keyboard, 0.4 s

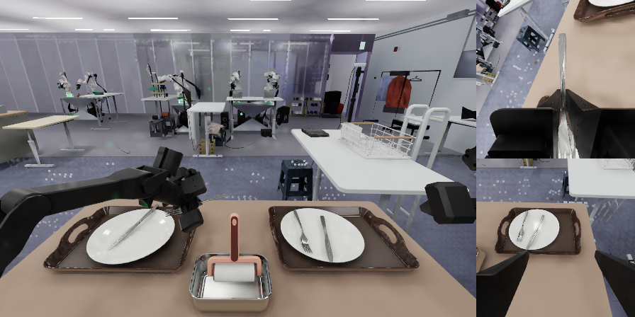R 393 225 335, -1 64 76, 100 0 2, 86. L -122 371 576, 42 63 65, 38 53 -76, 4. Camera 501, 0 36 93, 100 -1 0

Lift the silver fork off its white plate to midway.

L> d56 r22 s7 i13 e16 j7 x4
